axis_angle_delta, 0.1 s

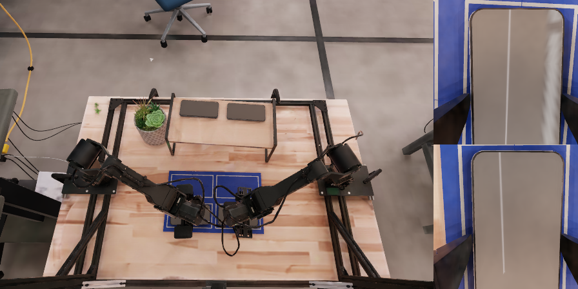R -139 -78 21, 1 25 -97, 100 -3 0, 73. L -135 103 21, 0 -25 -97, -100 -3 1, 74. Camera -308 11 1028, 42 -1 -91, 0 -100 1

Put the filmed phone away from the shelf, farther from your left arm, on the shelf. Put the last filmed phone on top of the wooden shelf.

right position: 1.5 -0.1 3.4; rotation: 0.82 0.58 0.03 0.2; gripper: 6.0
left position: 1.7 -0.2 3.3; rotation: -0.86 0.27 0.43 0.2; gripper: 6.0
